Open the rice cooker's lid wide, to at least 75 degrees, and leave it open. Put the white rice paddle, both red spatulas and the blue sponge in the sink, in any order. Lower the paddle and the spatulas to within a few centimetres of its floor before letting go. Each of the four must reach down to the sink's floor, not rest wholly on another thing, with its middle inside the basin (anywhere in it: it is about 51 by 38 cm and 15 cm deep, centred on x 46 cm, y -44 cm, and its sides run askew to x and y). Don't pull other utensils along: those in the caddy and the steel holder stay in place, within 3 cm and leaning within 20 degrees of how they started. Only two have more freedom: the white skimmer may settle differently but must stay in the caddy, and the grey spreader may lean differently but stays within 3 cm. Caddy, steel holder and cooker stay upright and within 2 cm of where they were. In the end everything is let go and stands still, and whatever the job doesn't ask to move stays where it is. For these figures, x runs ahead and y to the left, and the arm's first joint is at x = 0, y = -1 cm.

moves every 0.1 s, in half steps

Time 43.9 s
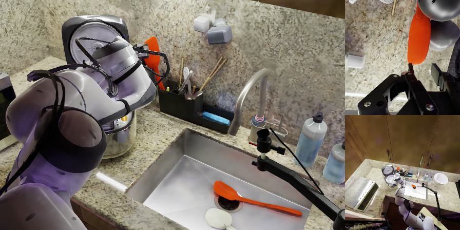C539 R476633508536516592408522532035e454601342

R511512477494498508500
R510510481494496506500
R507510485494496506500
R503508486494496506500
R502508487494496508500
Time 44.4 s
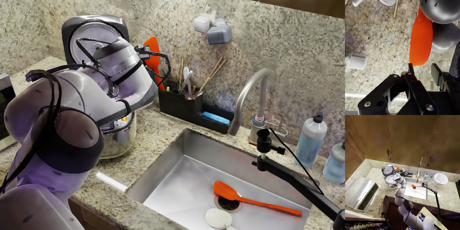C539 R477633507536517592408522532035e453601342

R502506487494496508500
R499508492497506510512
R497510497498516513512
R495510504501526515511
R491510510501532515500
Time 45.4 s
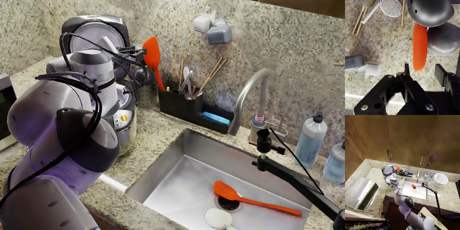C539 R474636508559519579419512558047e456604344

R547508560
R543506555
R532504548
R517498534
R504496522
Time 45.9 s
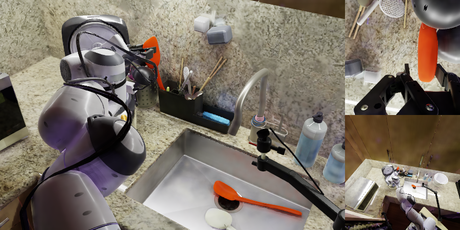C539 R482638516560520577420512559047e465613351

R497494514
R497492510
R501492508
R505494507
R507494508
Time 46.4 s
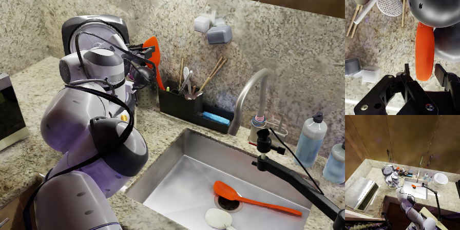C539 R481637516560519578420511559047e466615352

R506496506
R505496507
R502498506
R502498506
R502498506
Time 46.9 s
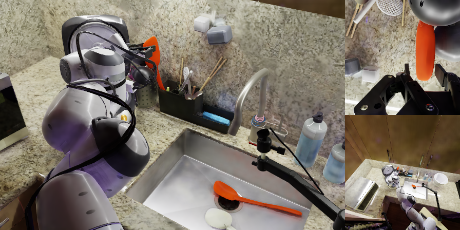C539 R481637517560519578420511559047e467615352

R504498505
R504498505
R504498505501500502460
R503498503501500502460
R503498503501500502460
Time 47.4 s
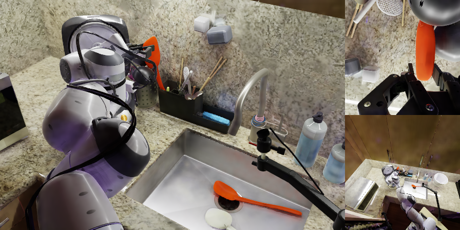C539 R481637517560519578420511559030e467615352

R503498503501500502465
R503498503501500502475
R503498503501500502485
R503500503501500502494
R501500504
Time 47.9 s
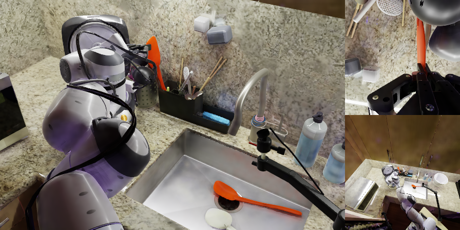C539 R481637517560519578420511559004e467615352

R501500504
R501500504
R501500504
R501500504
R501500504
R501500504
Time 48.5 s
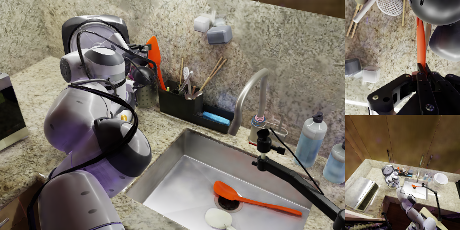C539 R482637517560519578420511559004e468615352

hold
hold
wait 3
R499486498
R498470494
R499452490
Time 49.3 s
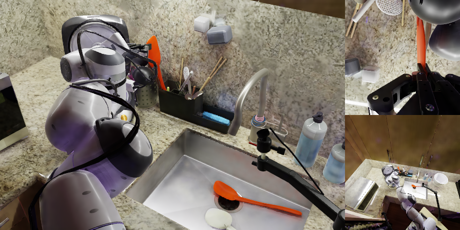C539 R482636517560519578420510559004e468615353

R499436485
R501408478
R500388470
R501374461
R501372455
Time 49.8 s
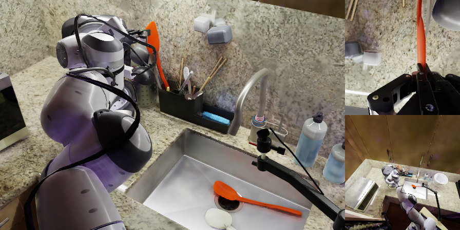C539 R481621516559517579420508559004e467608350

R501376442493500498496
R503386431489498498496
R500392404482496498496
R499396377478494497496
R492434341461486497496
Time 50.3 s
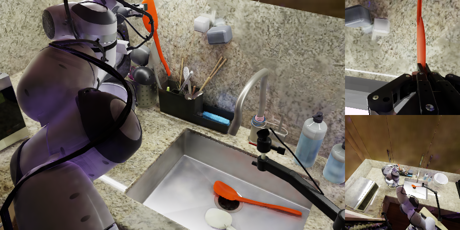C539 R480596507560518578420513558004e464590341

R486478314446480496496
R483564311431474497496
R481634316423470498496
R476686326419468499496
R472702334418468497496
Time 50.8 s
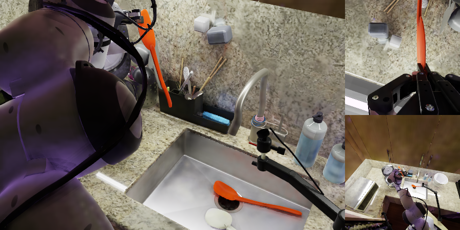C539 R479603483553542573416535541004e466567322

R473698340420468497496
R475690341420468497496
R488682347422468496496
R501678353425468497496
R522676367428470496496
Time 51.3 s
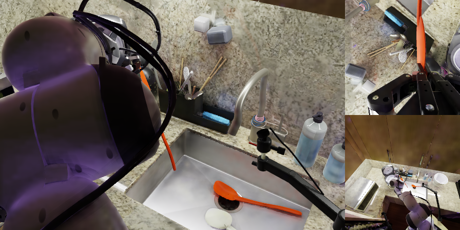C539 R476637463545570555414550506004e472561316

R539674378430470495496
R556670391433470496496
R567668402437472495496
R575666414440472494496
R579670423440472494496
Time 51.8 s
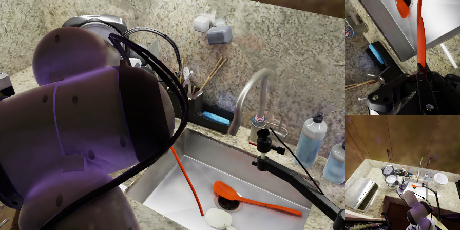C539 R489667448540586531417549472004e475563321

R578672427443472495496
R579670429443474495496
R578668432442474493496
R577664436442474493496
R566662442447476494496
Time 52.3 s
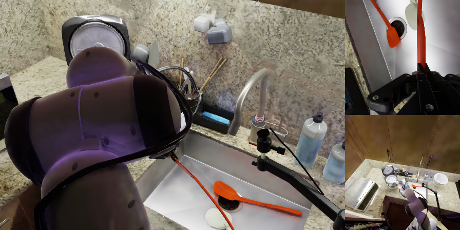C539 R505698437541591506426537444004e477574333

R557664446451476494496
R536660451462482494496
R515652454468486494496
R496634459477490495496
R483616466484492497496
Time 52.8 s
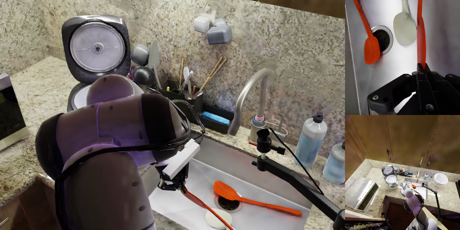C539 R511727429543590490433525430004e478589346

R482592473491496499496
R484574478496496499496
R490552484
R493538487
R497520491500500500540
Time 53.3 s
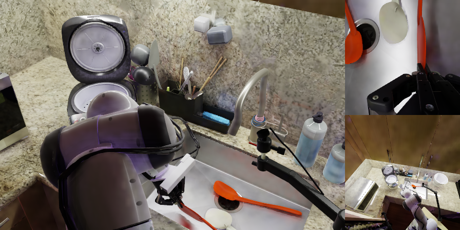C539 R509740426544589487435522427005e476598350

R495508491502502499540
R495502493502502499538
R497500491502502499529
R496500489500502500519
R497502486500502500510
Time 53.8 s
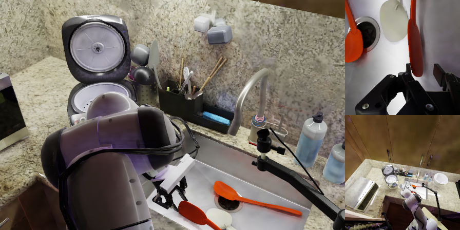C539 R509740427544589488435522427043e476599350

R496502484
R496502484
R496502484
R496502484
R496502484
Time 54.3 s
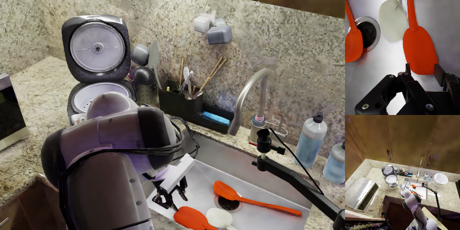C539 R509740427544589488435522427044e476599350

R496502484
R498502484
R498502484
R500500487
R499498490
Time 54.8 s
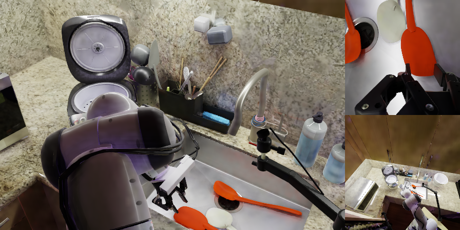C539 R509741426544589487435522427044e476599350

R497498492
R497496492
R497496492
R499496492
R499496492
R499496492
R499496492
R499496492
R498496494
R499496496
R497494499
R497494499
R497494499
R497494499
R497494499
R497494499
R497494499
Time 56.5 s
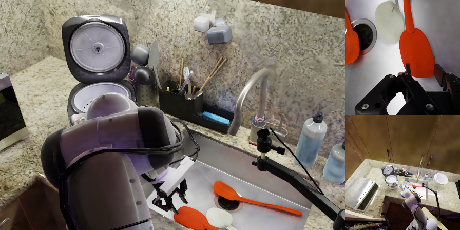C539 R509741425544589487434522428044e476599350

R497494499
R497494499
R498494501
R498496501
hold
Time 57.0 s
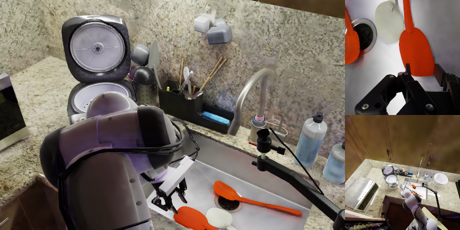C539 R509740425544589487434522428044e476598350

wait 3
R499480503
R495462504502498499500
R487426507
R483396506502498499500
R491364522504494501489
